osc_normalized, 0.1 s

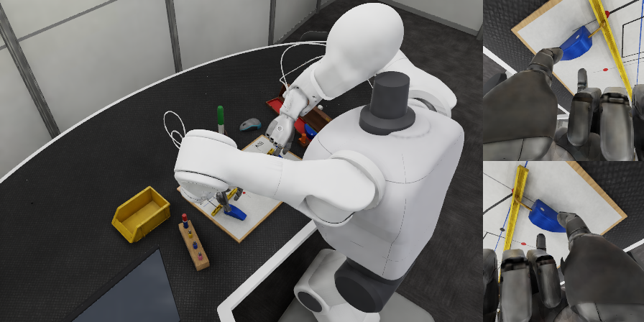R 397 -127 54, 13 -2 -99, -11 -99 0, 37, tips -55 -73 197, -51 -119 197, -28 -79 95, -8 -80 88, 11 -87 81. L 359 177 69, -5 -1 -100, 31 -95 -1, 37, tips -51 76 191, -50 123 192, -26 85 90, -5 87 85, 13 92 75. Camera -201 729 1111, 47 -50 -73, -73 -68 0

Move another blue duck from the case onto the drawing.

[-0.027, -0.043, 0.015, 0.053, 0.032, -0.209, 0.17, 0.000, 0.000, 0.000, 0.000, 0.000, 0.000, 0.000, 0.000, 0.000, 0.000, 0.000, 0.000, 0.000, 0.000, 0.000, 0.000, 0.000, 0.000, 0.000, 0.000, 0.000, 0.16, 0.000, 0.000, 0.000, 0.000, 0.000, 0.000, 0.000, 0.000, 0.000, 0.000, 0.000, 0.000, 0.000, 0.000, 0.000]
